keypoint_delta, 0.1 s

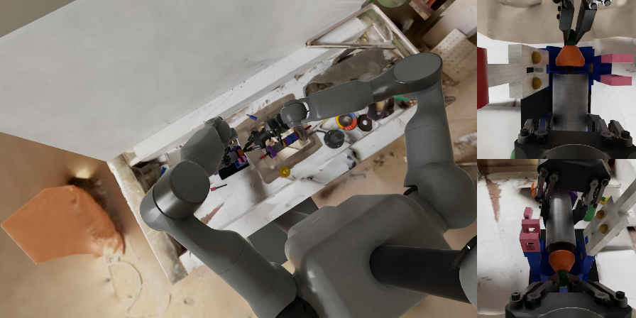R 30 957 220, -57 76 -30, -47 0 88, 13. L -64 960 168, 6 99 -15, 48 -16 -86, 48. Camera 1069, 0 98 18, 100 0 0

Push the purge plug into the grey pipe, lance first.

R493497496497502511509502488 L500500500495502509505498491
